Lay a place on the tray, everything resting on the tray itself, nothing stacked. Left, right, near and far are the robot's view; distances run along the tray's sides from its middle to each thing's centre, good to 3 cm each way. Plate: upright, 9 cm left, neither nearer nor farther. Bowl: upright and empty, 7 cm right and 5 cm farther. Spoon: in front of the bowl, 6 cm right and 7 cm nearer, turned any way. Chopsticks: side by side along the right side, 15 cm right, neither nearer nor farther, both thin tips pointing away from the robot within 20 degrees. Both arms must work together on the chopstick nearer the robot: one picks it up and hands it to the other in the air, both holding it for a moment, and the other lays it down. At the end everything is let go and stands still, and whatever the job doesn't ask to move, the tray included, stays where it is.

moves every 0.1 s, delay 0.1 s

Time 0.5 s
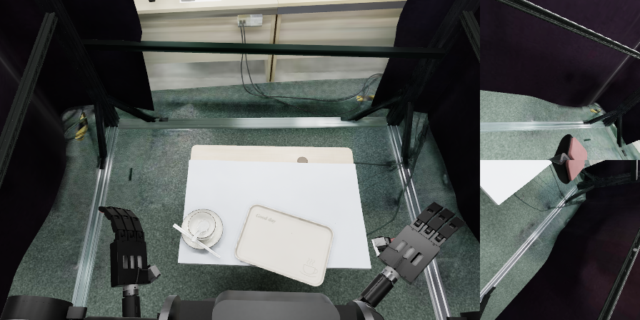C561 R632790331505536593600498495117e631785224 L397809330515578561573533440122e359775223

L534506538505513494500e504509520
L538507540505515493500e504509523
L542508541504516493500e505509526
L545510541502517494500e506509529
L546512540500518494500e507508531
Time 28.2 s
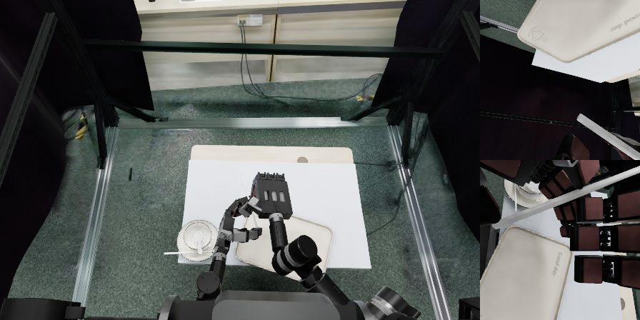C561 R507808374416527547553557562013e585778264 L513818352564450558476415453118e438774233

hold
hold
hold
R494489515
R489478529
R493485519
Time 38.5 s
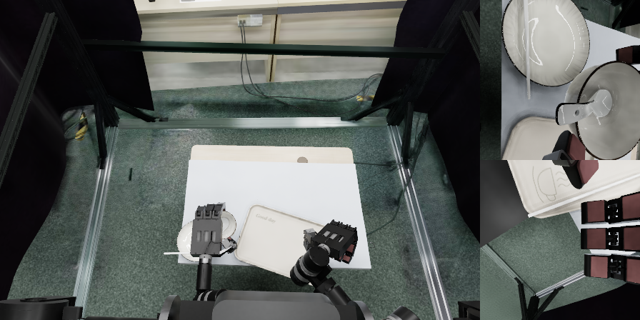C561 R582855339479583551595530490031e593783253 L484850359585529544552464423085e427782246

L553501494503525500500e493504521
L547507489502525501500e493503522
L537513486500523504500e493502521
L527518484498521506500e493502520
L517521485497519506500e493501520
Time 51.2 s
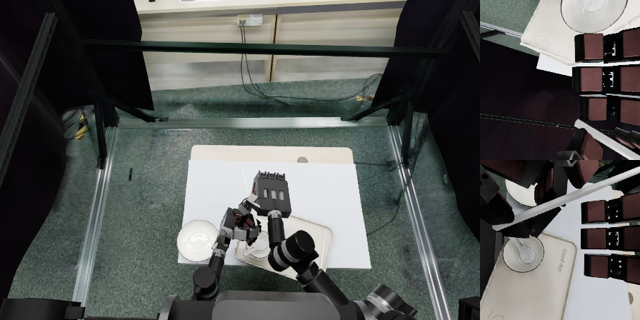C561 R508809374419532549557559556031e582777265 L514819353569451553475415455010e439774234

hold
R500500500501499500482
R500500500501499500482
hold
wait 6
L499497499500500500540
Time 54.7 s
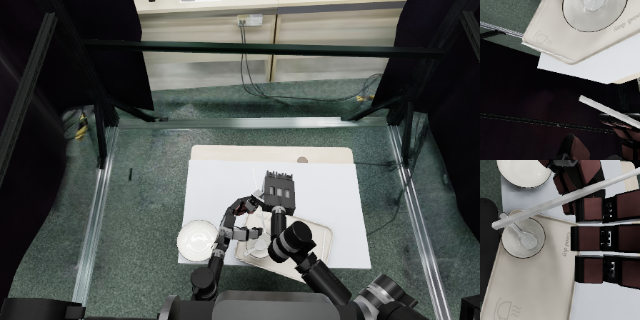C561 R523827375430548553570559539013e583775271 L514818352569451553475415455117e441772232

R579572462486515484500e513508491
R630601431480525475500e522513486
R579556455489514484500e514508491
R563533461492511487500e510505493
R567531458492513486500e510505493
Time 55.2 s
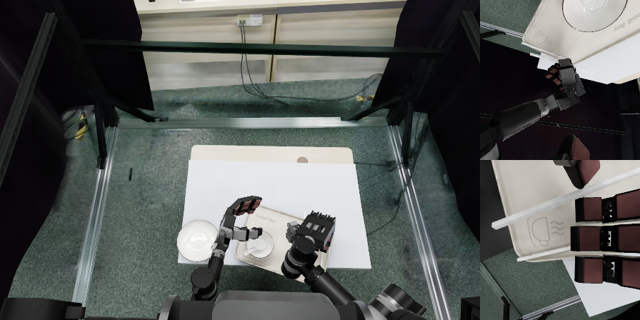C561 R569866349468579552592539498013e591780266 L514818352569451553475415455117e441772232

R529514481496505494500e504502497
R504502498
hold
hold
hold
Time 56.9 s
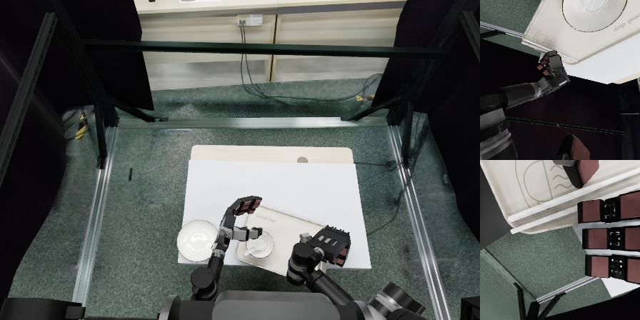C561 R581874341478585549595530489032e591780266 L514818352569451553475415455117e441772232

R501473500
R500496501
R500500500
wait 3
R490480500500500500509
R480460500500500500509
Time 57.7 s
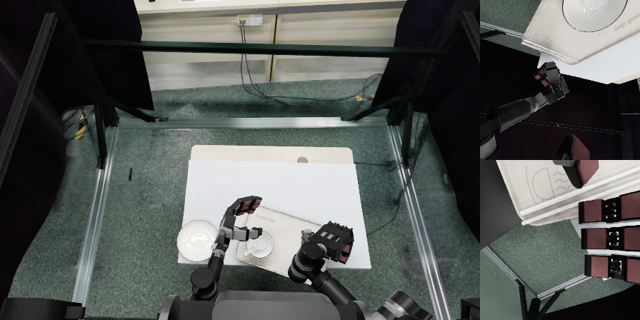C561 R580863341478585549595530489035e595782262 L514818352569451553475415455117e441772232

R486476501
R496496501
hold
hold
L499500500501501501500e498502501
L495500501504505504500e490507503
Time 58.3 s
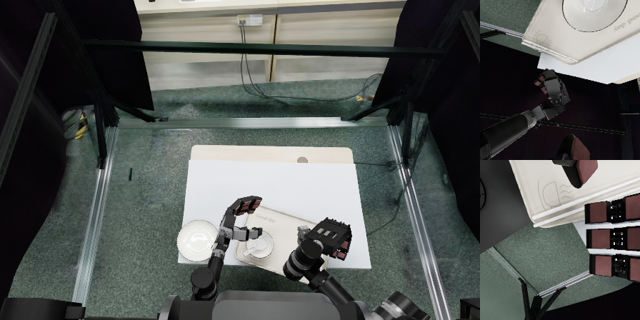C561 R576855341478584549595531489040e593782262 L514818352570451553475415454117e440773233

L490500502507509507500e480513506
L484501501510514511500e469518509
L479503497513518515500e460521511
L473509493514521519500e449523514
L466517487514525522500e444520517
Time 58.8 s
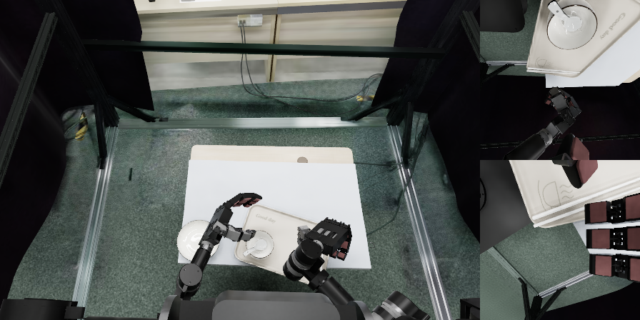C561 R576855341478584549595531489040e593782262 L506819351589460523478420445117e425780238

L457521483513526524500e438516518
L446526478512526527500e434512518
L435532474510527529500e432506518
L424534473507526530500e431500518
L414533474506525531500e433494516
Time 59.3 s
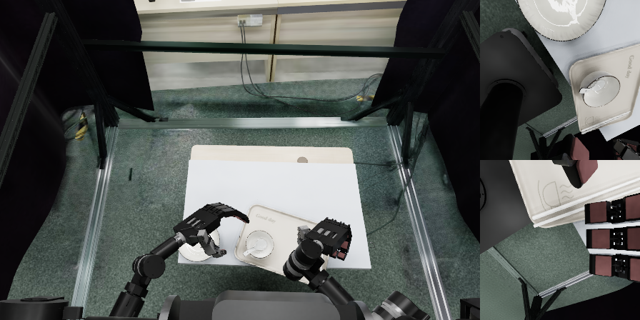C561 R576855341478584549595531489040e593782262 L477833339594508468485425436117e391786248

L408530474504523531500e437489514
L405524476501520530500e441485511
L407517478500517527500e448483509
L415510481499514524500e456483505
L429505484498510520500e465484503
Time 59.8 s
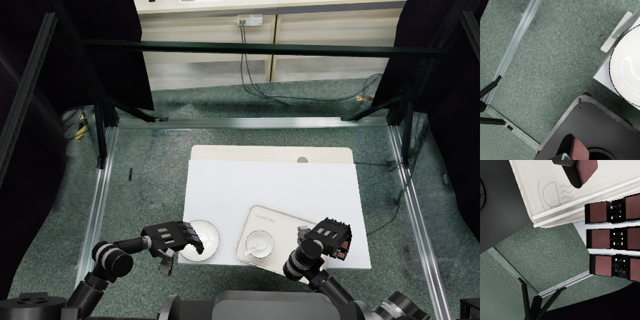C561 R576855341478584549595531489040e593782262 L427846327556554438501424435117e360780256

L447500489499507514500e475487501
L469499494500504508500e486492500
L488500498500501503500e495497500
L497500499
hold
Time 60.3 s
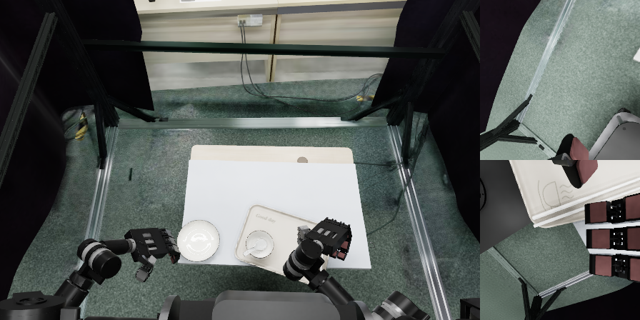C561 R576855341478584549595531489040e593782262 L408847324539563433508425435117e350776257

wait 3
R499500501500499500500e500500500
R497499506501497500500e501500500
R493499512502494500500e502500502
R489499517503490499500e503500503
R486498522504487499500e503500503
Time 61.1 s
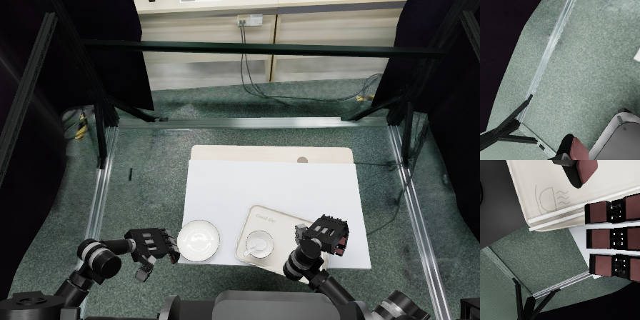C561 R573855345475583549595531497040e593782262 L408847323539563433509425435117e350776257

R481497525505485500500e504500504
R477496527505483499500e504500505
R473495528505481499500e504500507
R469495528506479499500e505500507
R465494526506477498500e505500507
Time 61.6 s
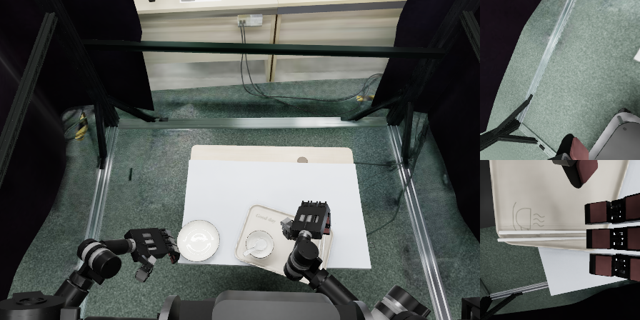C561 R561852361460579546591528531040e595782265 L408847323539563433509425435117e350776257

R461494523506476498500e506500508
R459494519507475498500e506500508
R457495514507474497500e506500508
R456496509506473496500e506499509
R456497503506473496500e507499509
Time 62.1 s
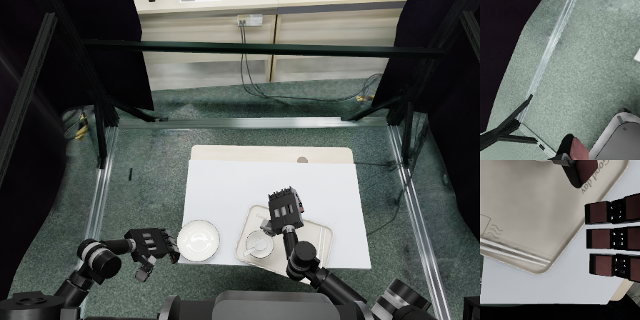C561 R538849372444577531565517574040e599782269 L408847323539563433509425435117e350776257

R457499497505473497500e507499509
R459500492505473496500e507499509
R463502487505474496500e506499509
R466504482505474495500e507499509
R470506478504475496500e507498509
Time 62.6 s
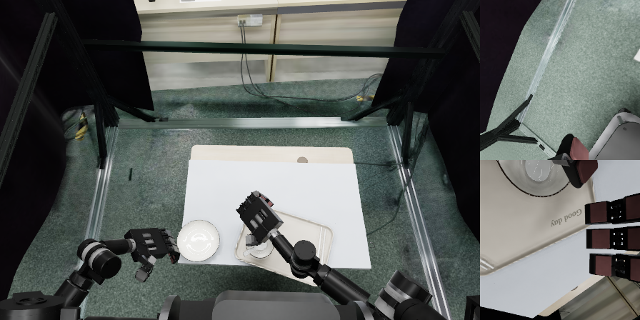C561 R514849369440579507519505598040e602781274 L408847323539563433509425435117e350776257

R475507475503476496500e506498508
R480508474503477496500e506498508
R484509474502479497500e503499504
R489509473502481496500e505499506
R492508475502483497500e505498506
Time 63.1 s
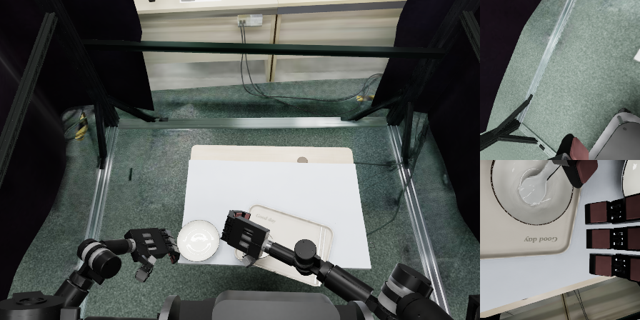C561 R501854354447584486474500597040e606780278 L408847323539563433509425435117e350776257

R495508478502485497500e504499505
R497508480500488498500e503499504
R499506484501490498500e503499504
R500504489500493499500e502499503
R500502494500496499500e501500501
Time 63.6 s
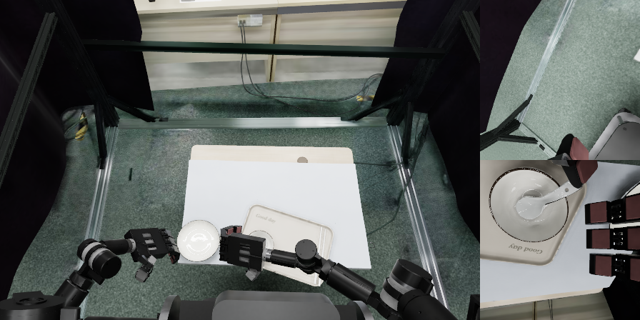C561 R498857344456586475451500587040e608780280 L408847323539563433509425435117e350776257

R500501498e501500500
hold
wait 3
R501505501e496500498
R503516502500499500500e487499496
R503522500e481498495
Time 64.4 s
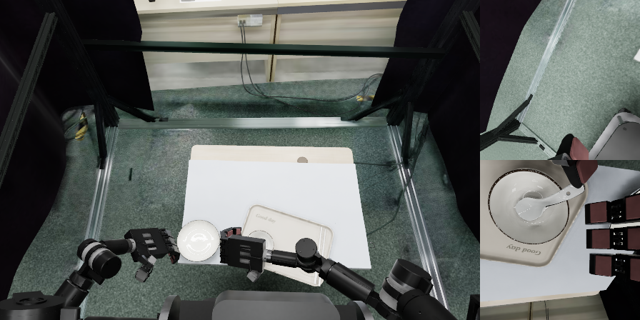C561 R499860343458587475449500586040e606779280 L408847323539563433509425435117e350776257

R502516499e484498496
R500506498e493499498
hold
hold
hold
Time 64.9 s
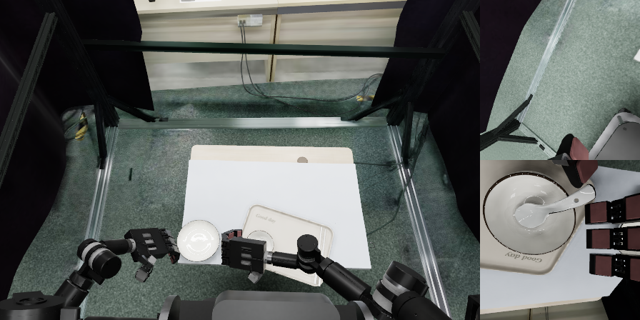C561 R499865343457587474449501586040e601779279 L408847323539563433509425435117e350776257

hold
R500500500500499500480
R500500500500499500480
hold
hold
hold
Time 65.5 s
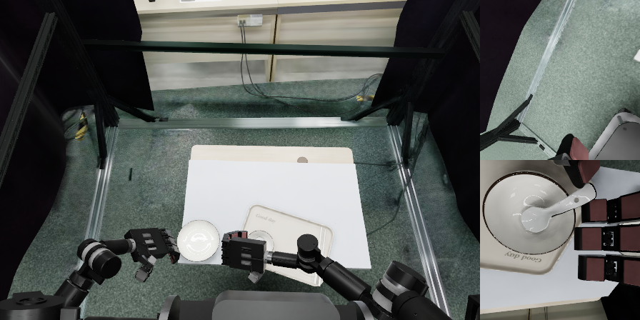C561 R499865343458587474448501586020e602779279 L408847323539563433509425435117e350776257

hold
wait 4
R500481500
R500462500
R501458501
R501457502e522501503
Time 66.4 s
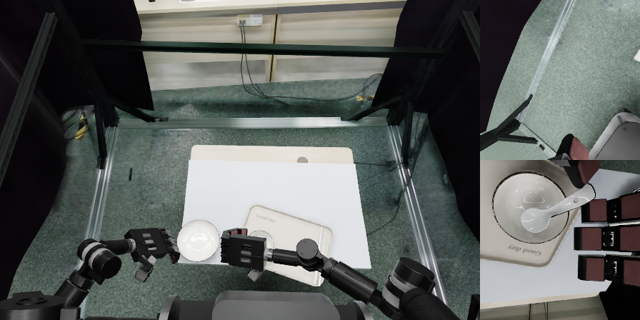C561 R499854342457586472449502586020e610779282 L408847323539563433509425435117e350776257

R501476502e507504492
R500496501
R500500500
hold
hold
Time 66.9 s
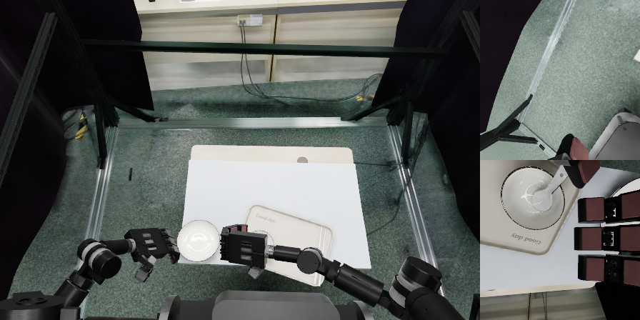C561 R499846343458587473448501585020e615780282 L408847323539563433509425435117e350776257

hold
hold
hold
R505493502500500500540
R510486504500500500540
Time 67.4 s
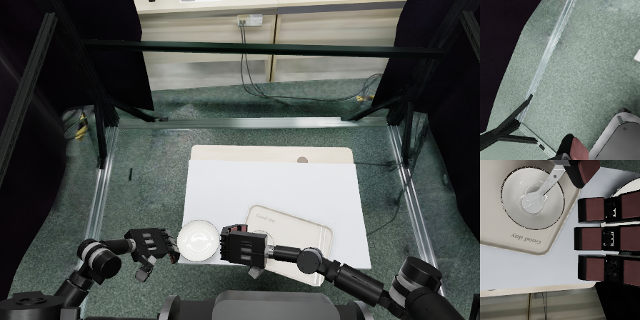C561 R500845343458586473448501585034e615780282 L408847323539563433509425435117e350776257

R507491504501500500540e504504491
R502499502501500500540e498504490
R500501499499501501535
R500500499500500500520
R500500500500500500505
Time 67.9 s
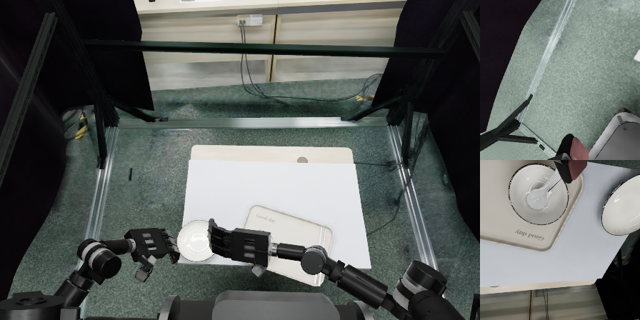C561 R502843344457586474448500586115e617781280 L408847323539563433509425435117e350776257

hold
hold
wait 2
R500500498498502502500e500502494
R501501494491509508500e499507481
R505504492483517514500e499512465
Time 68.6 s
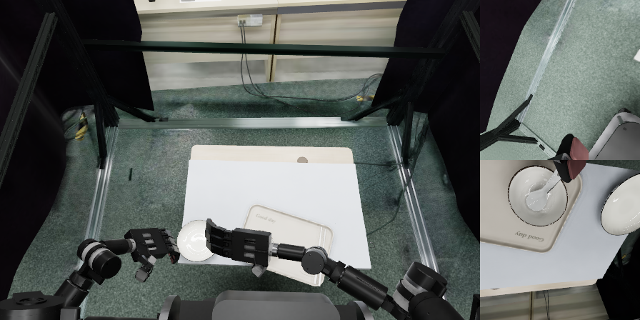C561 R502842343453584473452501588117e616782276 L408847323539563433509425435117e350776257

R514509493478523517500e498513453
R526516494476528518500e499512446
R538523495476530516500e500509445
R545528494477528513500e501505450
R542527493482523509500e501502461
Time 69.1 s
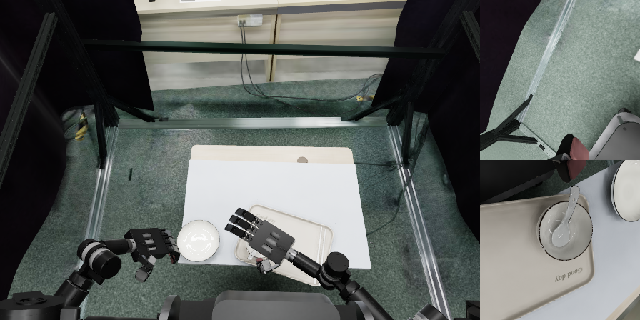C561 R515850340417551478493530595117e615787253 L408847323539563433509425435117e350776257

R528518495490514505500e501500476
R510507497496505502500e500500491
R501501499
hold
hold
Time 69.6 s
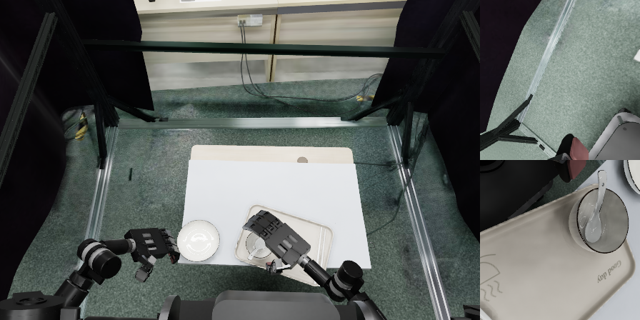C561 R525856338410542487507542590117e614787243 L408847323539563433509425435117e350776257

hold
R501505503e496500502
R502515511500500498500e487499509
R500522516e479497517
R495523515e474495522
R489520511e473493522
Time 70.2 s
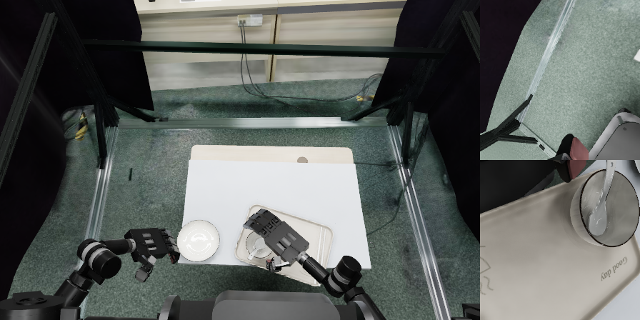C561 R525864343412545487508541591117e609787248 L408847323539563433509425435117e350776257

R486513505500501502500e477493519
R488506502e485495512
R495502500e494498505
hold
hold
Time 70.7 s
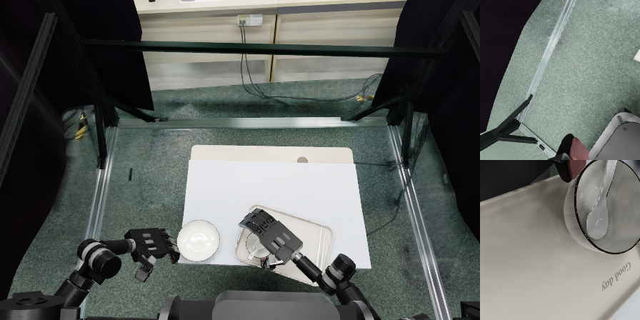C561 R521869345411543488508541591117e600784255 L408847323539563433509425435117e350776257

hold
hold
R500500500500500500467
R500500500500500500467
hold
R500500500
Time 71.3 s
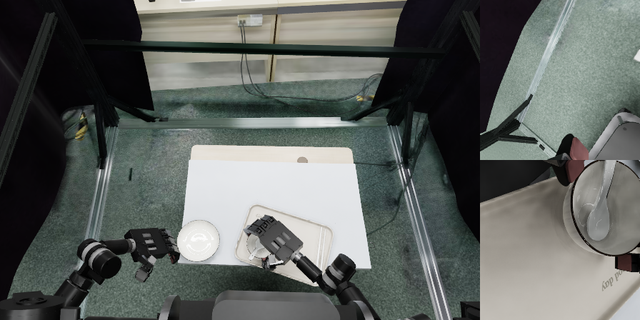C561 R521869345411543488508541591084e601784254 L408847323539563433509425435117e350776257

hold
hold
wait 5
R500476500
R500451500
R500470499
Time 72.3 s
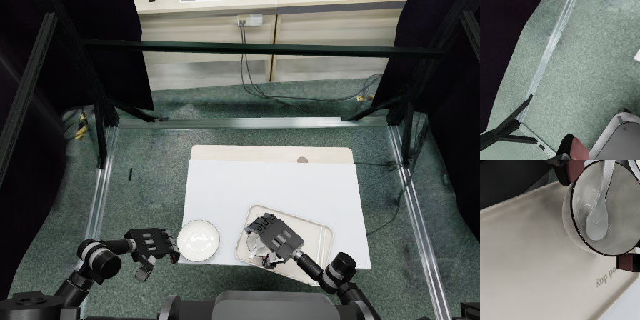C561 R520861345410542488508543590085e603785251 L408847323539563433509425435117e350776257

R501494500
hold
hold
hold
R501499503500501501500e499500500
R508496510500506502500e494499495
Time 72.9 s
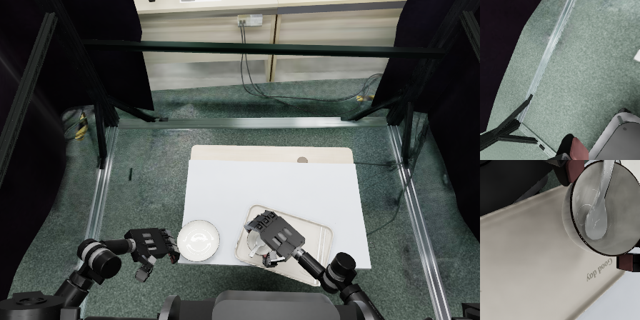C561 R521856345410543488508541591085e608786248 L408847323539563433509425435117e350776257

R518494519500513503500e488498487
R530496523500518504500e484496483
R543502522498522504500e482495480
R555511517496524502500e482494479
R561518509496523500500e483493481
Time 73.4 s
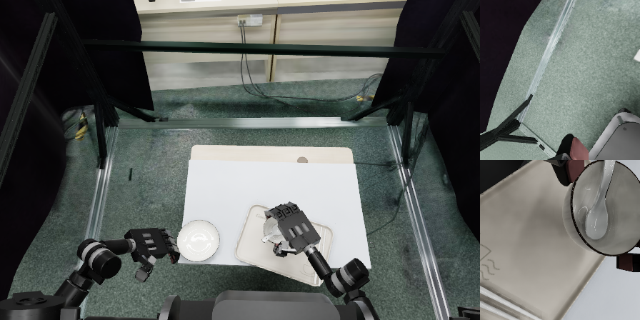C561 R539856356410540517534542584085e601785241 L408847323539563433509425435117e350776257

R560521500495521499500e486493483
R551520494495517499500e490495486
R531513494497511499500e494497492
R510505497498504500500e497499497
hold
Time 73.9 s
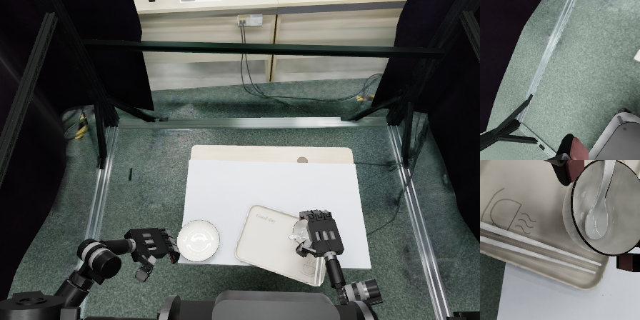C561 R564865355419544540558546567085e595782234 L408847323539563433509425435117e350776257

hold
hold
hold
hold
hold
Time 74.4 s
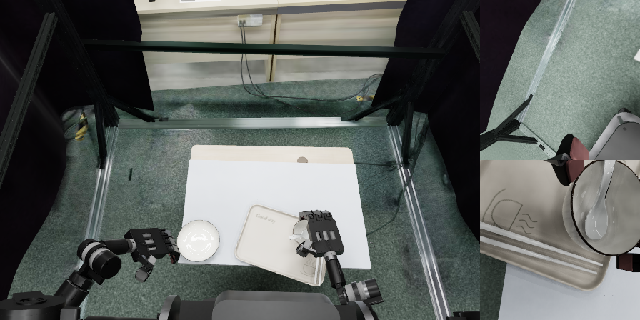C561 R564865355419544540558547567085e594782234 L408847323539563433509425435117e350776257

R500503500e499500502
R500509500e498500507
R500510500e498500507
R500504500e499500504
hold
hold
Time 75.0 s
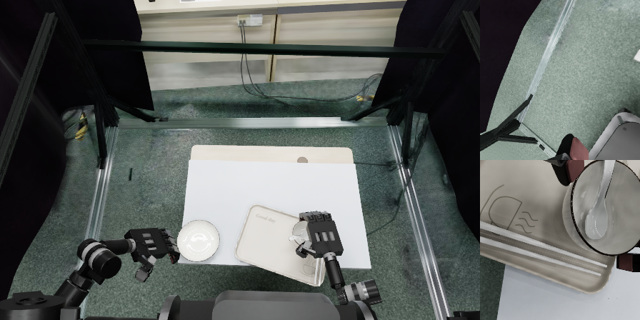C561 R564868355419543540558547567085e594782236 L408847323539563433509425435117e350776257

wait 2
R499498498500500500533
R498496496500500500533
R497474495500500500509
R497452494
R498471496
